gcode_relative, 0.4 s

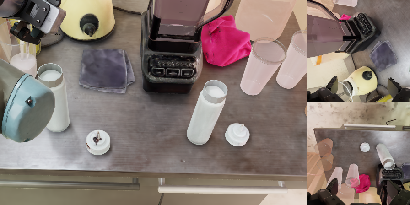R 377 -369 412, 47 0 -88, -1 100 -1, 87. L 573 100 335, 64 -38 -67, -51 44 -74, 87. Camera -3 0 801, 61 -11 -79, -3 -99 12

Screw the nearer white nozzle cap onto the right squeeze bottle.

T2 G91 G1 X4.9 Y-81.6 Z-45.8 A-18.7 B7.3 C6.0 S87.5
